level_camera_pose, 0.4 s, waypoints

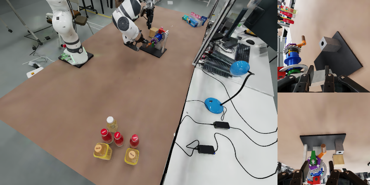R 72 544 881, 39 67 64, -84 -4 55, 46. L 151 602 1246, 0 57 -82, -24 80 55, 27. Camera 767, 5 83 56, 100 -6 0
R518636470539567564416496555046 L538650561500557418476580555027

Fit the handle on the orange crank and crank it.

R516633467544560567417499555047 L538650561500557418475580555026
